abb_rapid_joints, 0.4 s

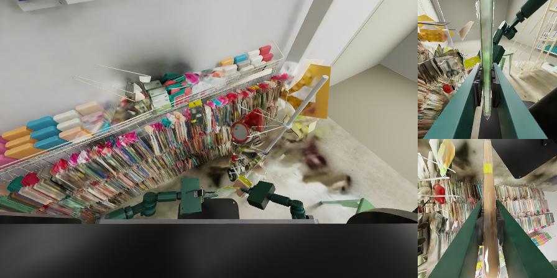R joints -119 106 123 -75 66 56 71, 246 -218 678, 37 62 -69, -72 66 20, 11. L joints 91 93 -49 -60 70 -28 -56, 187 -31 855, 10 -96 -27, -99 -10 0, 11. Torso joints 38. Base. Camera 60 -1 1590, 51 0 -86, 0 -100 0
T_ROB_R: MoveAbsJ [-118.7,106.3,123.1,-75.3,65.6,56.4,71.1], vmax, fine, tool0;
T_ROB_R: g_MoveTo 11.2;
T_ROB_L: MoveAbsJ [91.1,93.0,-49.3,-60.2,69.5,-28.1,-56.3], vmax, fine, tool0;
T_ROB_L: g_MoveTo 11.1;
Set_torso [37.8];
Set_base [0.0,0.0,0.0];

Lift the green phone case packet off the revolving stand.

T_ROB_R: MoveAbsJ [-118.7,106.3,123.1,-75.9,64.7,57.0,72.6], vmax, fine, tool0;
T_ROB_R: g_MoveTo 0.3;
T_ROB_L: MoveAbsJ [91.5,93.0,-49.4,-60.6,69.8,-27.9,-56.5], vmax, fine, tool0;
T_ROB_L: g_MoveTo 0.0;
Set_base [0.0,0.0,0.1];
